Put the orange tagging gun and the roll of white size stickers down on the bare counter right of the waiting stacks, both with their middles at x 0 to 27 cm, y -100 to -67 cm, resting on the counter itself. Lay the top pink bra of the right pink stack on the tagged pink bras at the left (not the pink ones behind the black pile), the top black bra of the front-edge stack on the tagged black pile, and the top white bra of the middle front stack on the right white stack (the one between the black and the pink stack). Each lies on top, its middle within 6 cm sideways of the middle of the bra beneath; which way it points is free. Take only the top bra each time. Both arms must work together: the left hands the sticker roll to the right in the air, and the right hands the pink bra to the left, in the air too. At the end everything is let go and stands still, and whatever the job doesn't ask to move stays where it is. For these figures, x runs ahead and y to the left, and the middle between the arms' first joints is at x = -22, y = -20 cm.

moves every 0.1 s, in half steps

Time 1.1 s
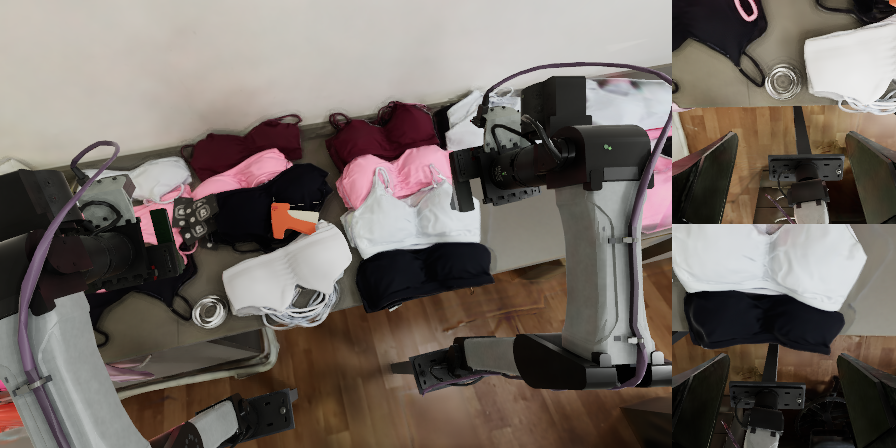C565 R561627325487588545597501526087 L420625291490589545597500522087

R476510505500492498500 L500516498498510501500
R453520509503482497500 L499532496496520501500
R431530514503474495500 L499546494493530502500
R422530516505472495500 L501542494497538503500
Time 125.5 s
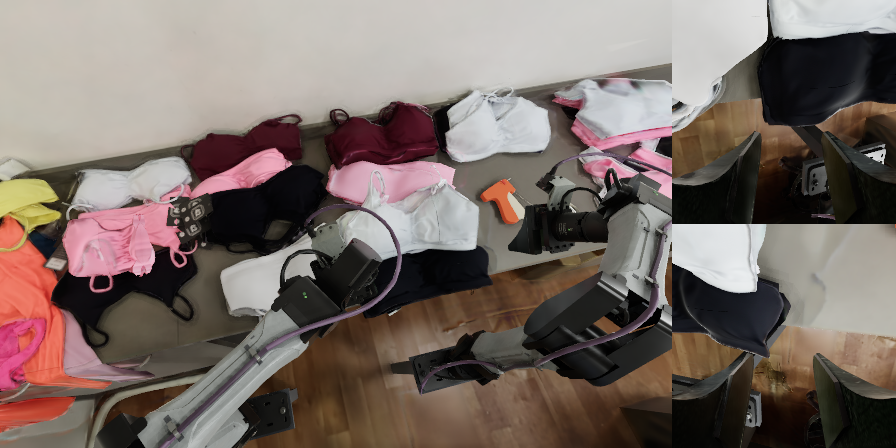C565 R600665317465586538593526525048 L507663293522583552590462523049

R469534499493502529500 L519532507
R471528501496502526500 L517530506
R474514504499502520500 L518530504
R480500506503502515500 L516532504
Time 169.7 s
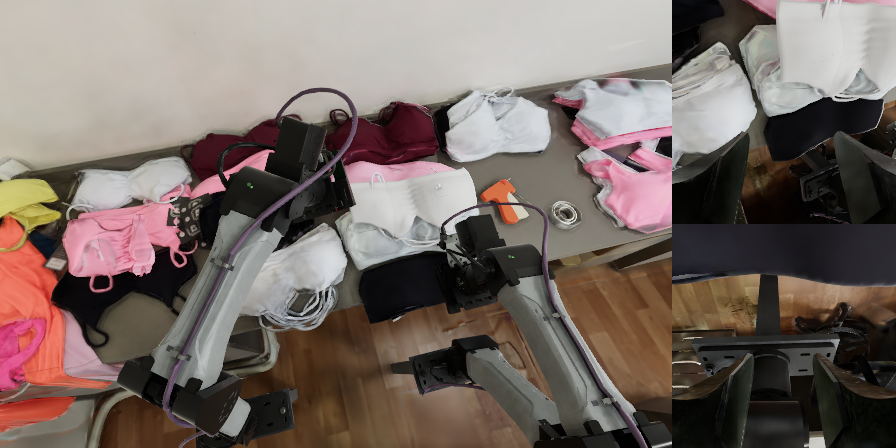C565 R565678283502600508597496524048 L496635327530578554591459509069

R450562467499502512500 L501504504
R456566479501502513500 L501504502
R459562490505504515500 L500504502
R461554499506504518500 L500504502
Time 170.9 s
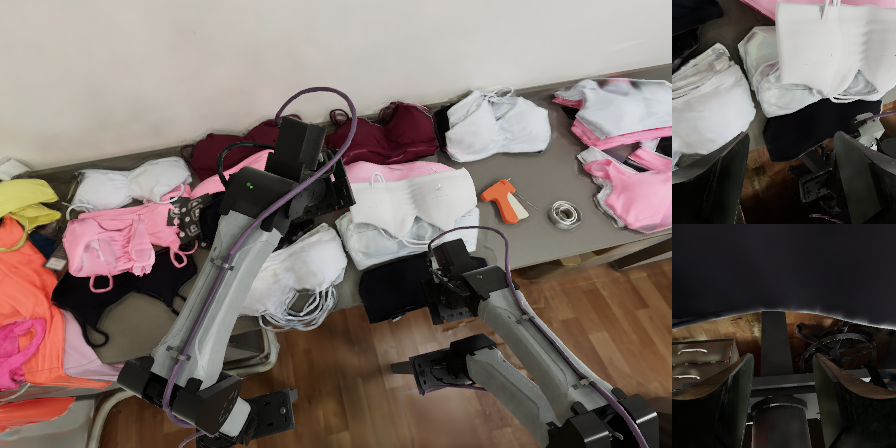C565 R563696281505599510598493521048 L496634327530578555591459509069

R465518490498496518500 L500504500
R467512490498496518500 L500504500
R467508490498496518500
R468508488498496518500
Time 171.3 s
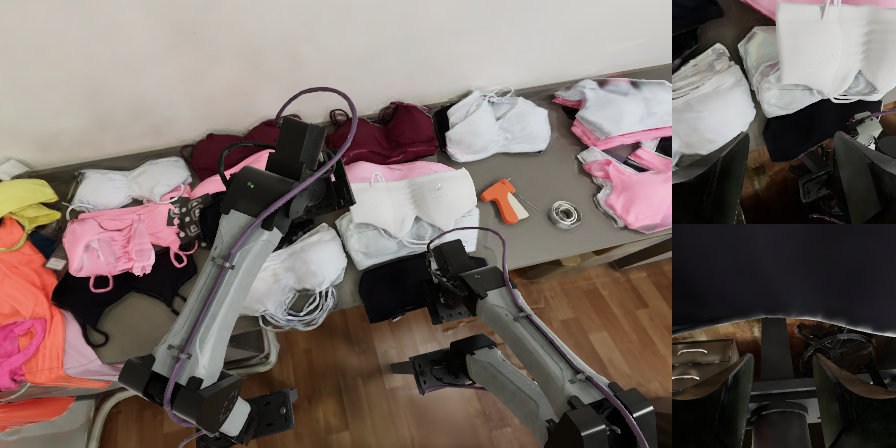C565 R563697281505599510598493521048 L496635327530578554591459510069

R468508488496496518500
R468508486496496518500
R468504488496496516500
R471502491498498516500
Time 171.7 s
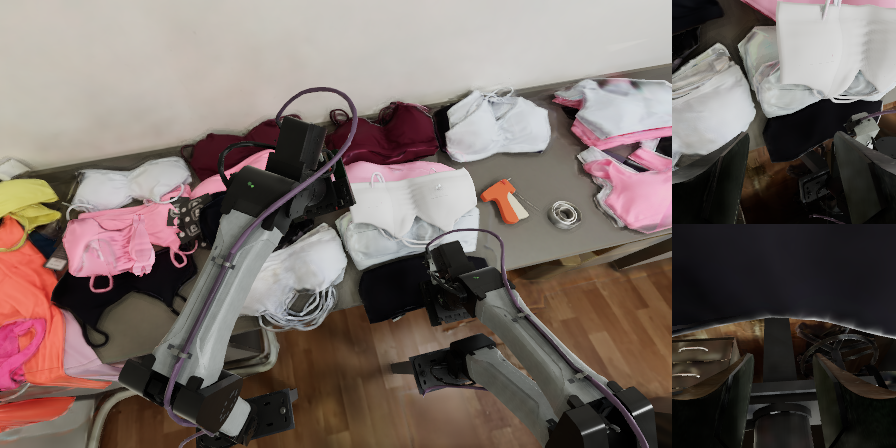C565 R562698281503600509597495523048 L496635327530578554591459510069

R477500494499500512500
R484500496500502510500
R490500498
R497500497
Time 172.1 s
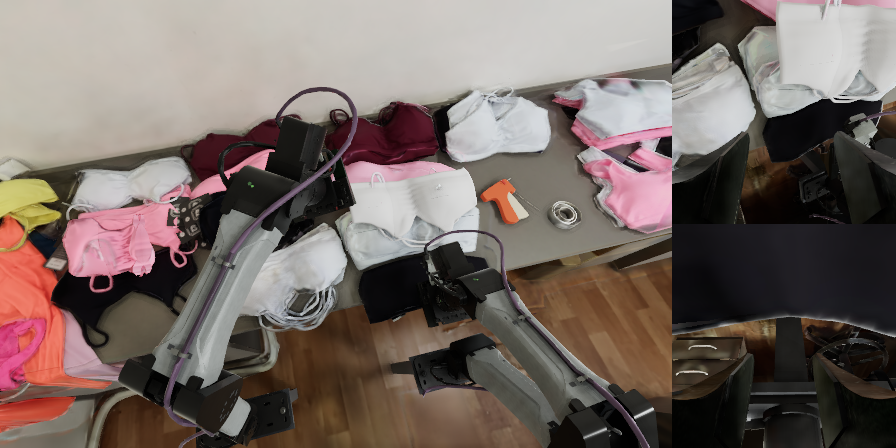C565 R559698280498600509598500522048 L496635327530578554591459510069

hold
hold
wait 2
R499508512
R496516524
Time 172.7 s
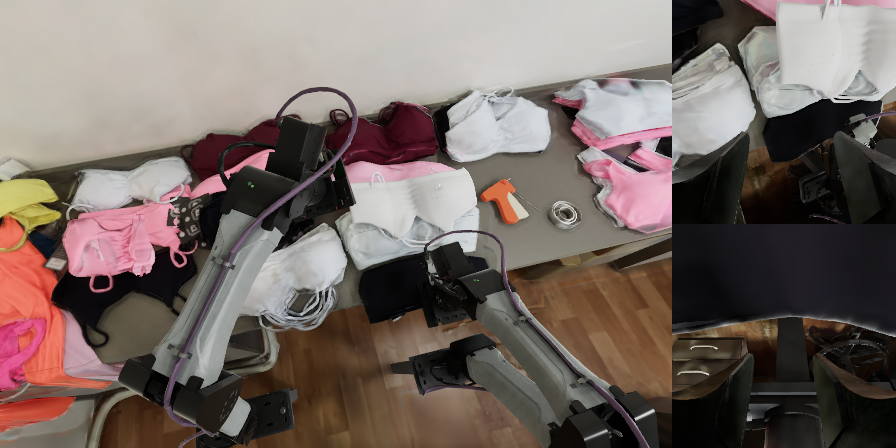C565 R559697280497600509598501522048 L496635327530578554591459510069

R496514524
R495510528
R496504534
R497500530
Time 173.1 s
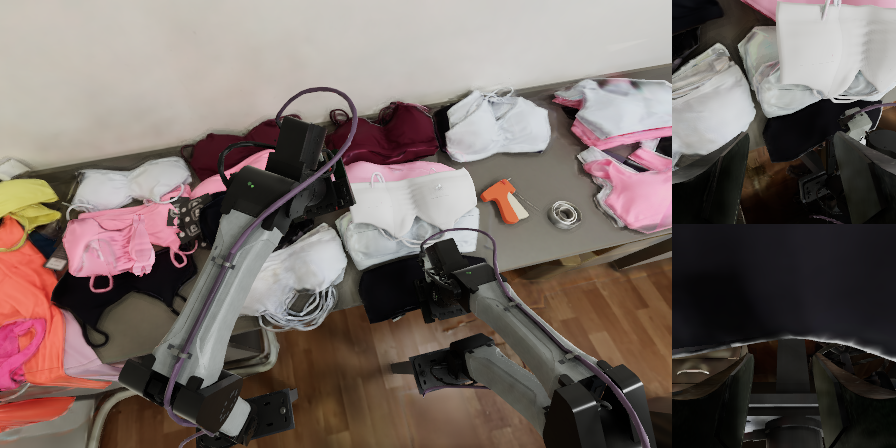C565 R558700282498600507598501522048 L496635327530578554591459510069

R494496534
R493490537
R493490539
R492488541506498499500
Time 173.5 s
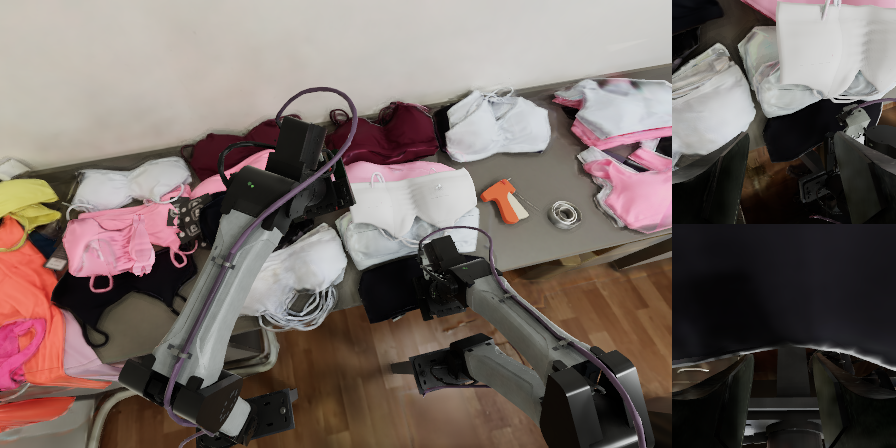C565 R558701283498600505598501522048 L496635327530578554591459510069

R492490543506498499500
R493488546506498499500
R493488546508500500500
R494488544512498501500
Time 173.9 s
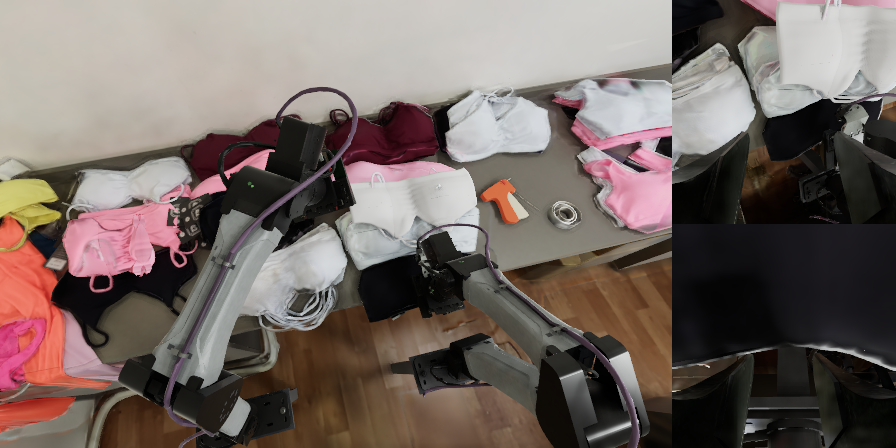C565 R558701284499600502598501522048 L496635327530578554591459510069

R494488542512498503500
R495488540512498503500
R495488540512498501500
R495488540512498501500
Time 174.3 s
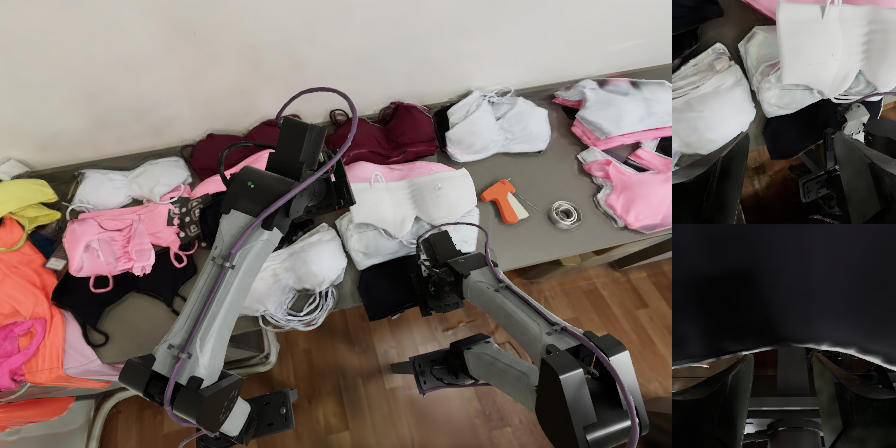C565 R557701285499600503597501522048 L496635327530579554591459510069

R495490536512498501500
R498496524508498502500
R499500512
R501500506
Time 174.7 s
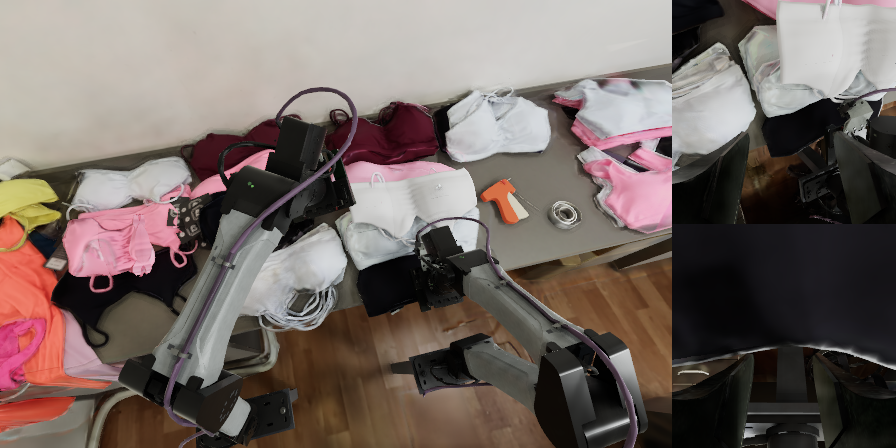C565 R557700289497600506597501523048 L496635327530579554591459510069

R499500506
R499500504
R499500504
R499500504
R499500504
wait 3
R503488488
R507476473
R511452470
R515432463
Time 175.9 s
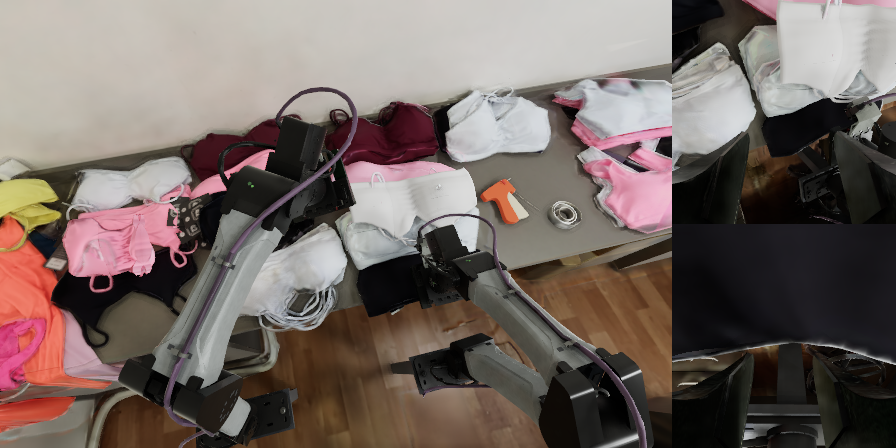C565 R556695292495599516597502523048 L496635327530579554591459510069

R521424454487502495500
R529426441479500493500
R535430439475502492500
R539432441477502492500
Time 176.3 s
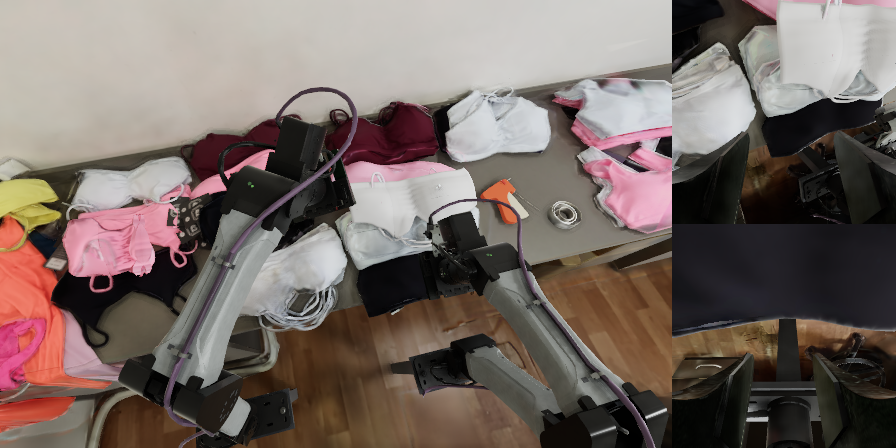C565 R557682295494598521598501521048 L496635327530579554591459510069

R541434450479506493508
R543436457483506494508
R548440464487510495511
R548444470488512497506
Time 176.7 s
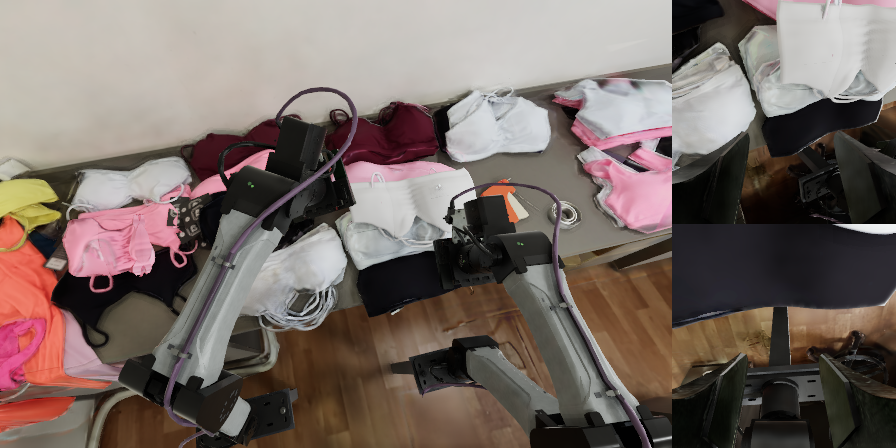C565 R563671298496597524599500515058 L496635327530579554591459510069

R549448477490514498510
R545448482492514500507
R540452487491514502511
R538454488493514502507
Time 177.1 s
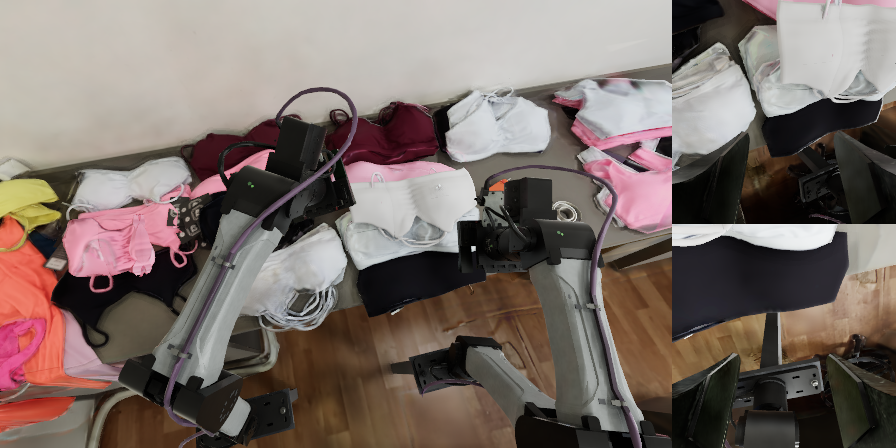C565 R573658304503594533600497501072 L496635327530579554591459510069

R533456489493512504510
R529456491494512507507
R524458493494512509510
R522460495496512509507
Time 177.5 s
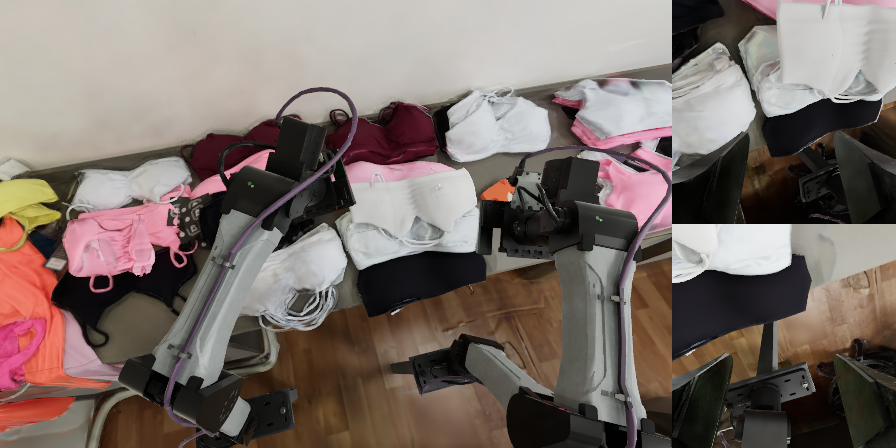C565 R581648309507591540599497490084 L496635327530579554591459510069

R506482483491506510500
R492500471485500511500
R480516464481496510500
R480518464481496510500
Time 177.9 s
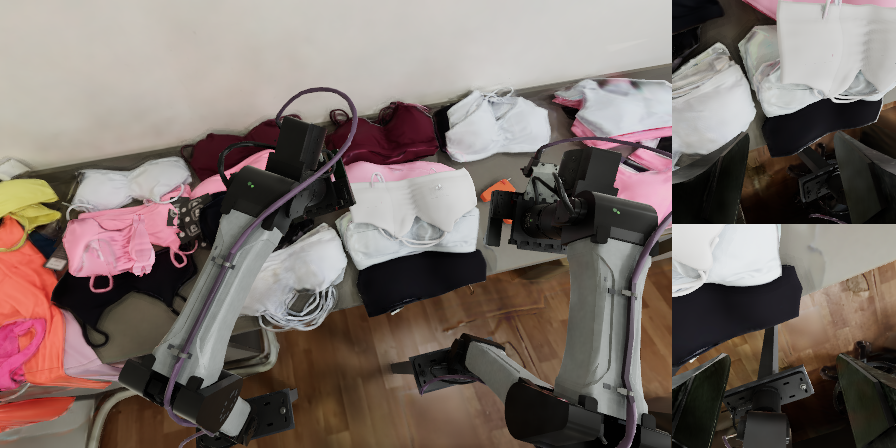C565 R584645311508591542599497487086 L496635327530579554591459510069

R480516464484496508500
R480516464484496508500
R483514467486498509500
R488512472488498507500
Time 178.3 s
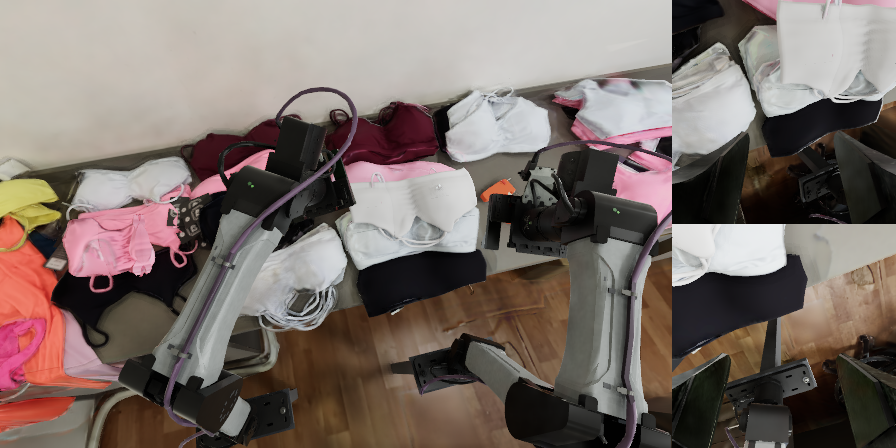C565 R582646309506592539599499487086 L496635327530579554591459510069

R490510481491498504500
R495508488
R498506493
R501504496
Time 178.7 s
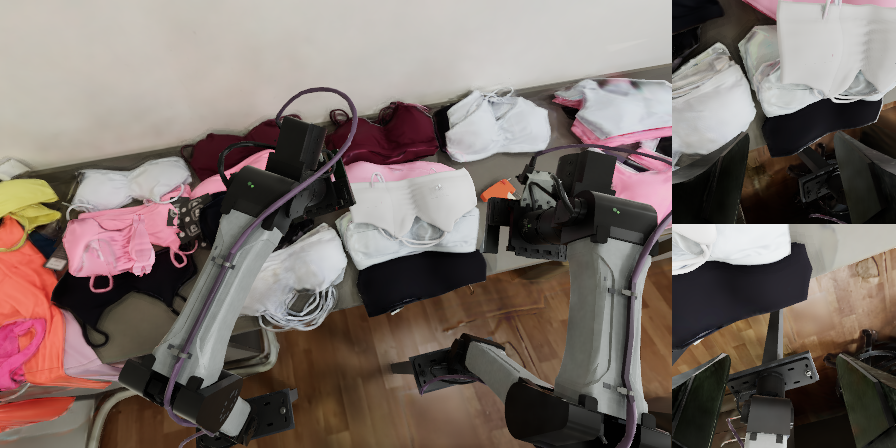C565 R581646307504593535599501488086 L496635327530579554591459510069

R500504498
R500504500
hold
hold
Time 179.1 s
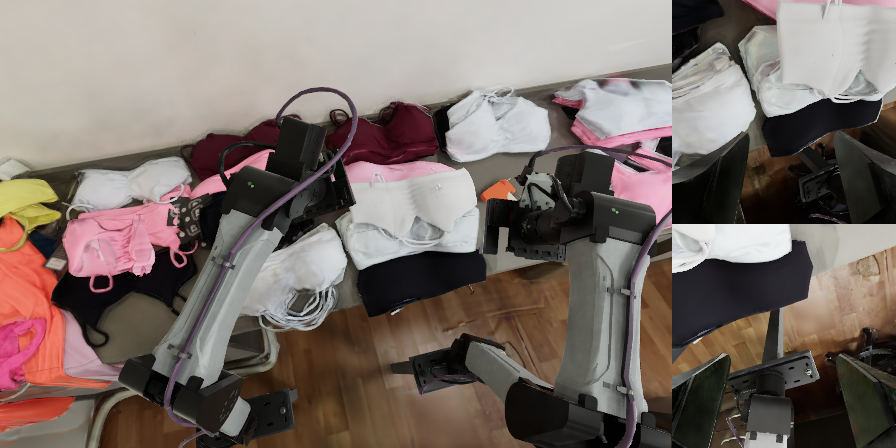C565 R581647306503594535599501488086 L496635327530579554591459510069

hold
hold
hold
hold
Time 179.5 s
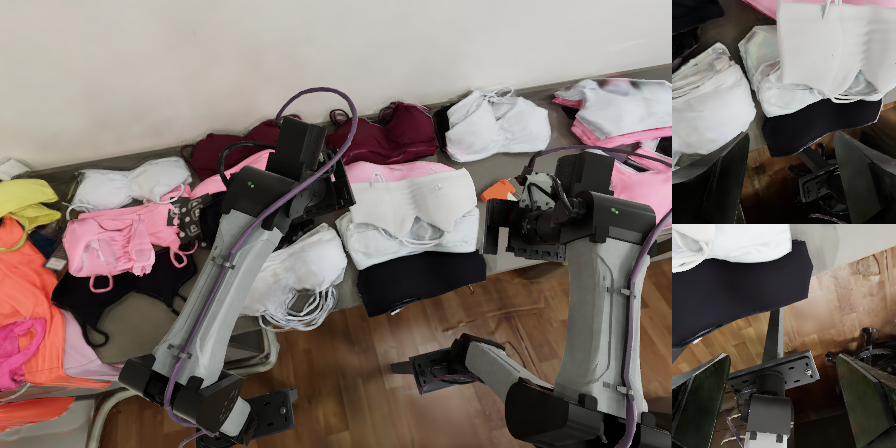C565 R581647306503594534599501488086 L496635327530579554591459510069

hold
hold
hold
hold
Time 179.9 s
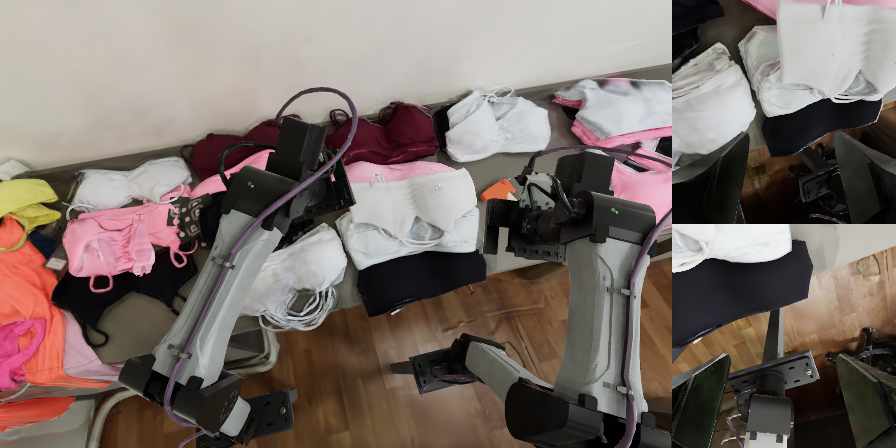C565 R581647306503594534599501488086 L496635327530579554591459510069

hold
hold
hold
hold
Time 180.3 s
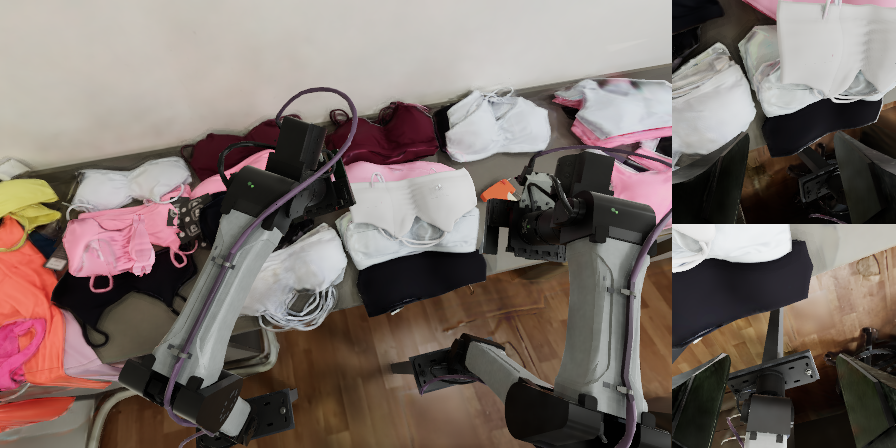C565 R581647306503594534599501488086 L496635327530579554591459510069

done
